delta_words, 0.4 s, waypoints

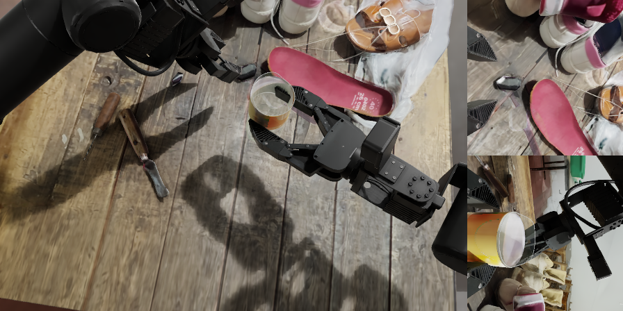R 106 560 274, -76 22 61, 60 -9 79, 65. L 46 621 392, 47 82 32, 53 3 -85, 52. Camera 710, 9 94 32, 100 -9 0

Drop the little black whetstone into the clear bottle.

R left 8 down 30 away 6 tipnear 2 cw 1 tipleft 5 close 5 L right 44 down 38 away 25 tipnear 4 cw 5 tipleft 4 close 1
